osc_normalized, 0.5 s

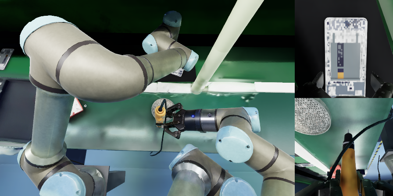R 252 -37 183, 13 83 -55, -99 15 0, 31. L 635 -80 38, 0 0 -100, -93 36 0, 87. Camera 77 2 783, 41 2 -91, 3 -100 -1

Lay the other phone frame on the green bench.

[0.000, 0.000, 0.000, 0.000, 0.000, 0.000, 1.00, 0.009, -0.006, -0.029, 0.000, 0.000, 0.000, -1.00]
